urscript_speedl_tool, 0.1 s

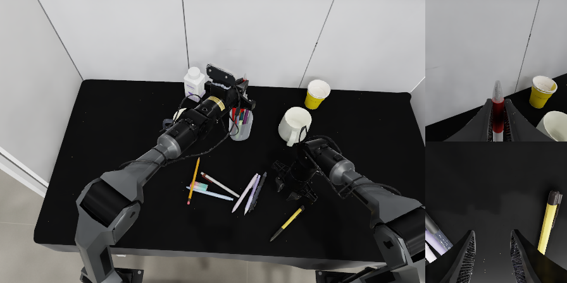R 218 847 293, -10 99 -10, 67 0 -74, 30. L 87 653 536, 57 27 78, 82 -12 -56, 9. Camera 900, 1 88 48, 100 -1 0

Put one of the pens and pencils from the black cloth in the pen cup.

speedl(in_tool([-0.001, 0.109, 0.003, 0.00, 0.00, 0.00]), a=5) # right
rq_move(170) # right
speedl(in_tool([-0.063, 0.007, 0.037, -0.02, -0.03, -0.03]), a=5) # left
rq_move(245) # left
